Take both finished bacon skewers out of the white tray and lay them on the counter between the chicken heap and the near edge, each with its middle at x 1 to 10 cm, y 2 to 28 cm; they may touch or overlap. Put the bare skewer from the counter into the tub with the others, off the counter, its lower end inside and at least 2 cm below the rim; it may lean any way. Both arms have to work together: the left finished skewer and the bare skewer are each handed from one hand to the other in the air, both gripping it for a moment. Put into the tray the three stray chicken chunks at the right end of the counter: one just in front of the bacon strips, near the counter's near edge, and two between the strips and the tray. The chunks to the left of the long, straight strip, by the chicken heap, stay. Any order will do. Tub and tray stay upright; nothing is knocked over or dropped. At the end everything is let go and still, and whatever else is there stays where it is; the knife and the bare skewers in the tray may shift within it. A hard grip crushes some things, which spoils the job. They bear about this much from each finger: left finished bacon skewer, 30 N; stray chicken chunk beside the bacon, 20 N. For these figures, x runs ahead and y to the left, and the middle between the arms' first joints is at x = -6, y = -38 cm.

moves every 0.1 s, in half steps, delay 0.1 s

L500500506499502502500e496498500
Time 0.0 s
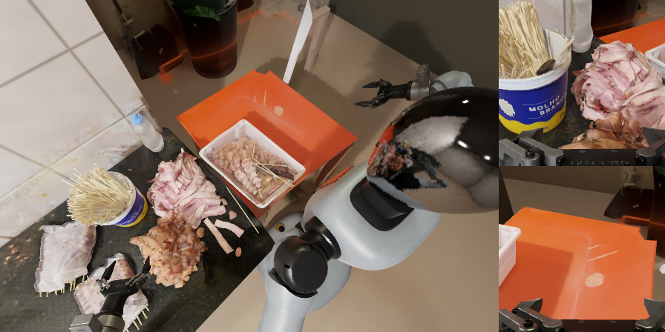C566 R609696417428558538548502588102e696662306 L408697260489558581599498515102e500666173

L498504525496508505500e481496505
L498506553490516509500e461490510
L500508580488524514500e443484518
L505510601485532520500e429478525
L511512618481538525500e415472535
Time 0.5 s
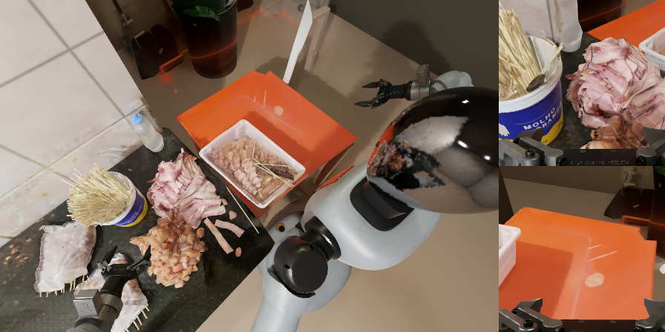C566 R609696417428558538548502588102e696662306 L407698274495564577600509499102e488662178

L518510637479544530500e404464545
L532510651478550532500e399458558
L547512657479556537500e395452572
L562514661481562542500e399444584
L580516659481566542500e403438597
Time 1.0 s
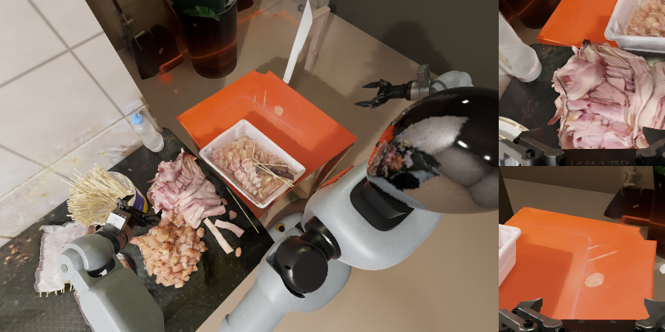C566 R609696417428558538548502588102e696662306 L415701313504578563580535451102e464651194

L600520654481570542500e410432610
L616522646485574543500e422430619
L631528630485576542500e436424627
L640534608485576542500e451422633
L647540589486578540500e467424635
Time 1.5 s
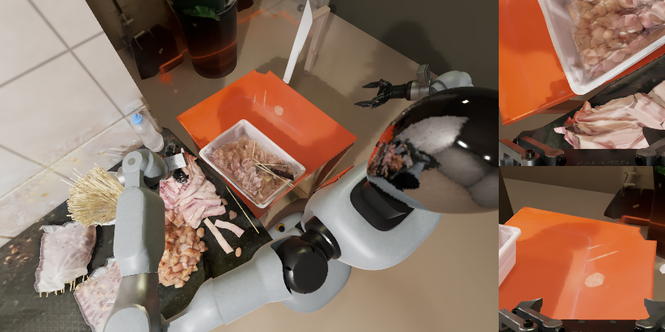C566 R609696417428558538548502588102e696662306 L444707350507588547514546412102e446632225

L651548563486578535500e482424637
L648554540485576531500e498428633
L638558517484572528500e511434627
L626558497485568526500e521440620
L611556480484564524500e529446609
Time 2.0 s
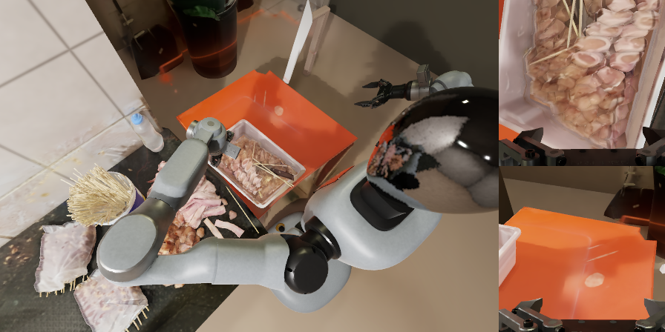C566 R609696417428558538548502588102e696662306 L480720361506595531443529423102e444615259

L597554468484558519500e536452598
L578550462485550516500e537460586
L560544459486542514500e534468570
L544534461488532513500e531476556
L530524469491524507500e525482540
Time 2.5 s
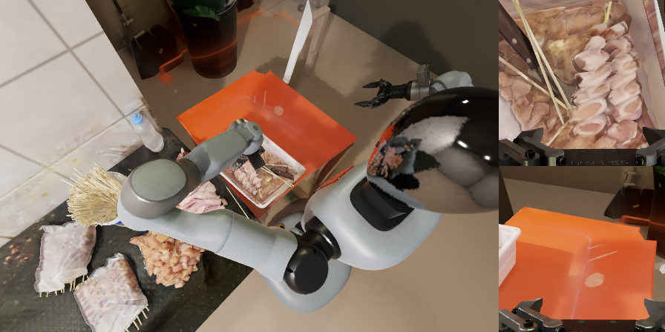C566 R609696417428558538548502588102e696662306 L499732352502599517413510452102e452605279

L516514481494514504500e515490521
L503506493e505496509
L501502496
hold
hold
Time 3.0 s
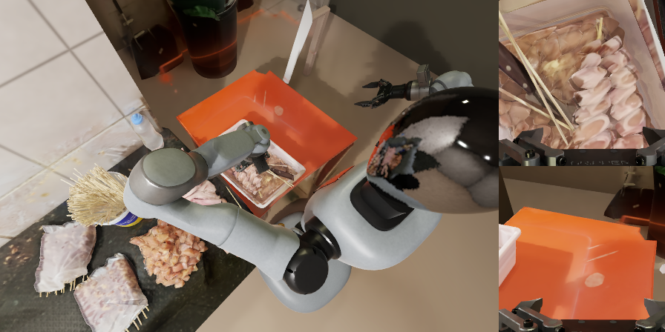C566 R609696417428558538548502588102e696662306 L501733350501599514410507457102e455604285

hold
L499522502497504501460
L500544506494508500460
L500560511492508499462
L495564517491508501481
L497562514491506501492
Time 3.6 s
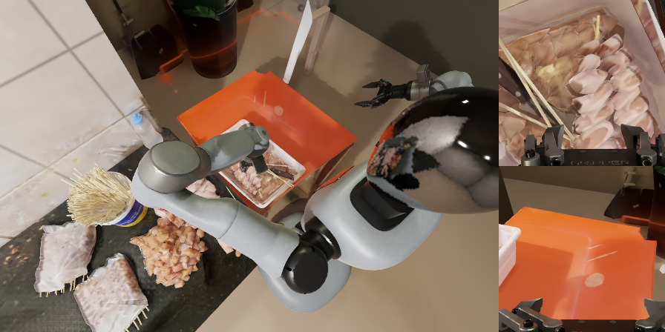C566 R609696417428558538548502588102e696662306 L502742351502599510408505462058e455608291

L494556515496504500500
L496548509
L498544506
L499532504
L499522502
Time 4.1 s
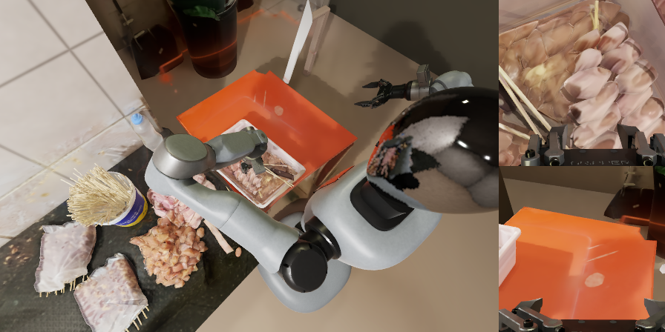C566 R609696417428558538548502588102e696662306 L501756353502600507407504465053e457616299

L499510504500500500460
L499504502500500500460
L500502500500500500460
L500502500500500500465e494510498
L500502500500500500465e494510498
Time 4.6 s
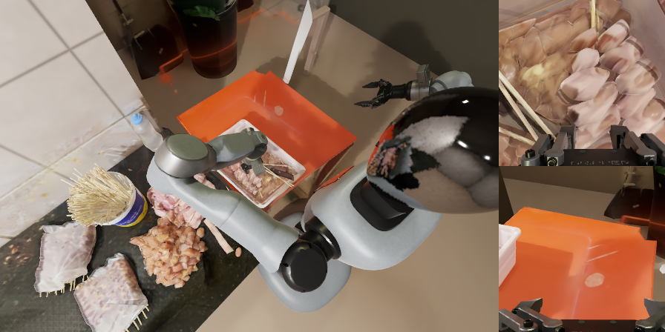C566 R609696417428558538548502588102e696662306 L501757354501600507406504465035e457617300

L500502500500500500466
L500488500
L500474500
L499452502
L499440502
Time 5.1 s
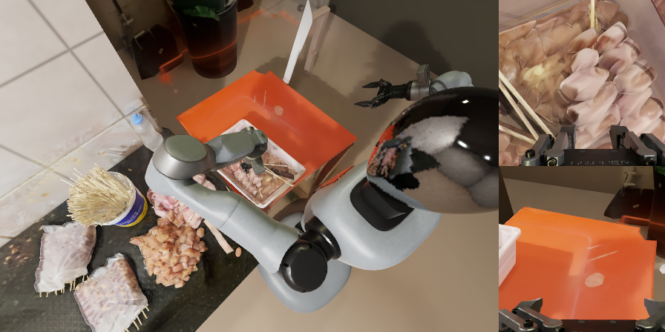C566 R609696417428558538548502588102e696662306 L501754353501600506407503465035e456616298

L500428494
L500422483
L501428477
L499436476
L500464483
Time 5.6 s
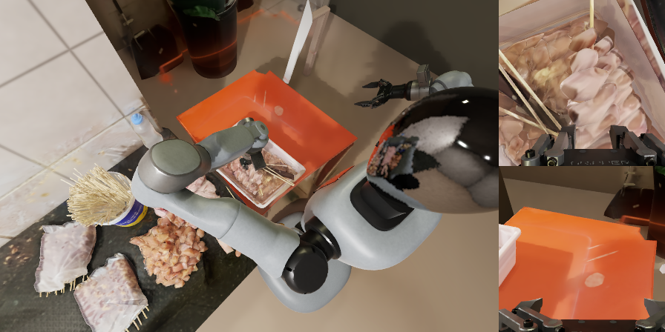C566 R609696417428558538548502588102e696662306 L500735349501600506407503464035e456605289

L501488496
hold
hold
hold
L487494478500490500490
L475488455499480502490
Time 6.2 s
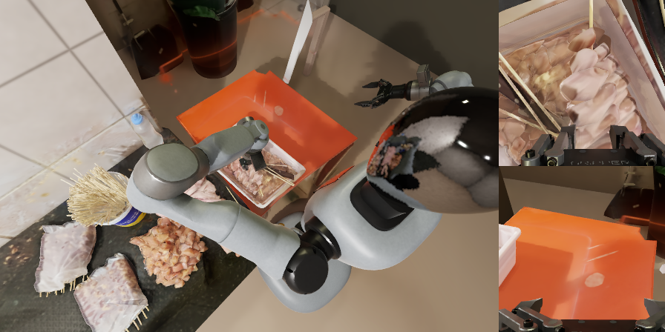C566 R609696417428558538548502588102e696662306 L500733347501600507408504462035e455603283

L468488440497476503490
L469488438497476503490
L467488437499476502490
L469488438499476502490
L470490436497476503490
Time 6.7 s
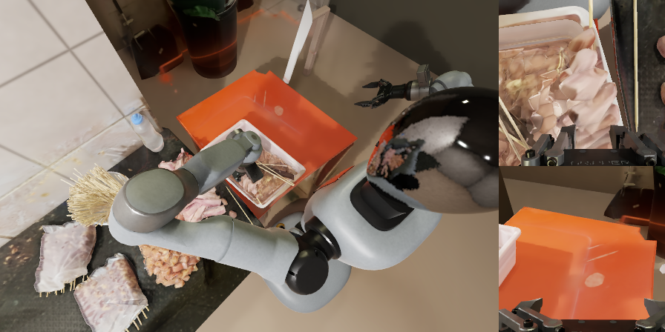C566 R609696417428558538548502588102e696662306 L491730332497600505419501442035e451601268

L469488438499476504490
L469488438499476502490
L471488439497476501490
L471488439499476504490
L470488441499476504490
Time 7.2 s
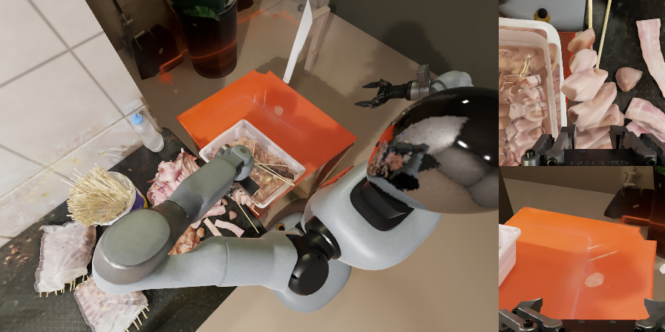C566 R609696417428558538548502588102e696662306 L482727317493600503434498425035e450602249

L471490439497476501490
L470490441499474502490
L472490441499476502490
L475492445499478502490
L476494452501480503490
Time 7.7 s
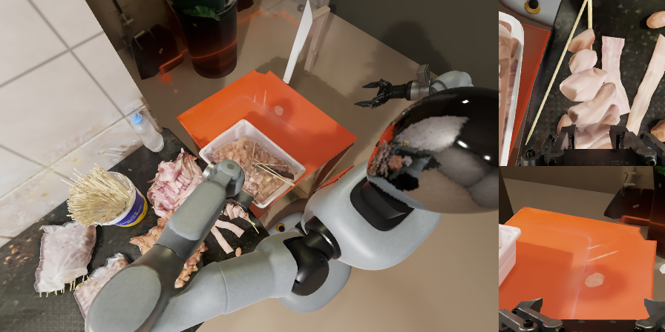C566 R609696417428558538548502588102e696662306 L474724301491600500453496412034e451607228

L479494455500482500490
L486496464500486500490e519512447
L487496473502488501490e520492465
L487496473500490500490
L489498474500490500490
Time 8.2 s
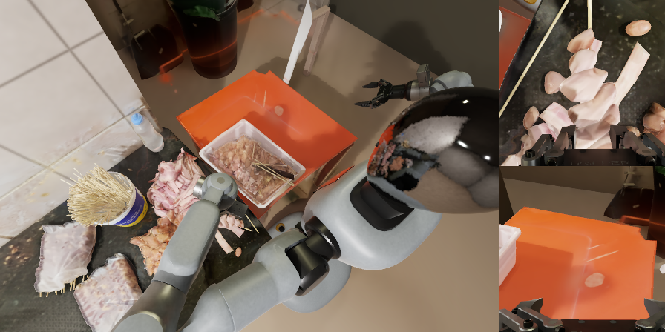C566 R609696417428558538548502588102e696662306 L469723292490600499465496406034e455612214

L489498474500488500490e523484475
L489498474500488500490e529462481
L483496472499488502490
L488498471499488502490
L487498469502488501490
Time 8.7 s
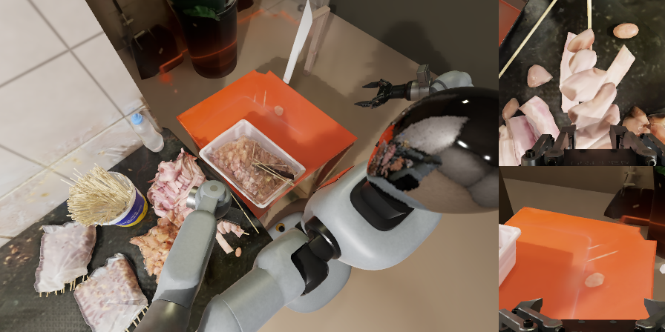C566 R609696417428558538548502588102e696662306 L466723285490599498475496403034e462608207

L486498466502486501490e542456480
L483498461500484500490e545452486
L482500458500484500490
L481500456502482501490
L482500454502480501490
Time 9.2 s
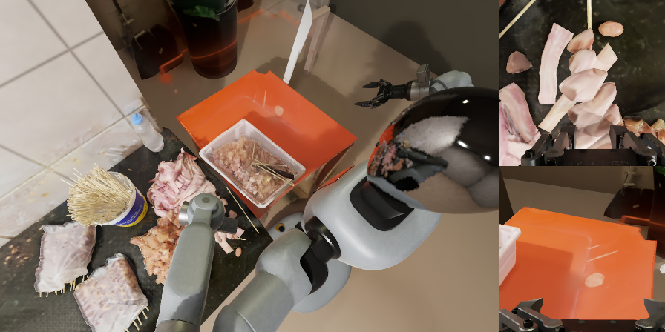C566 R609696417428558538548502588102e696662306 L461722276490599499489498401034e473599201

L481502451500480500490
L482502449502480501490
L479502446504476501490
L477504444502476501490
L477508444503476499490
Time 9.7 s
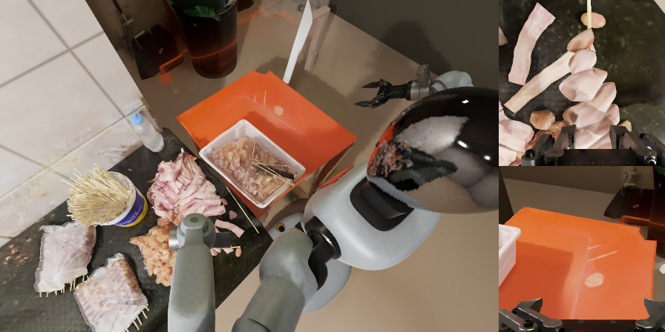C566 R609696417428558538548502588102e696662306 L457723263490599499508499400034e486590198

L477508444504474500490e548470500
L475508438504474500490e547470502
L475508434504474500490
L473510433506474500490
L473514433506474500490
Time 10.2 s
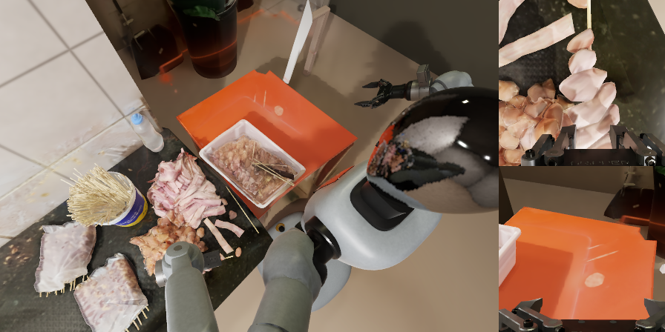C566 R609696417428558538548502588102e696662306 L452726248491600502530505405034e496585197

L473518433504476501490
L472520435504480501490
L473526438504484501490
L472528437501486503490e492502503
L474534442502490501490e484506502
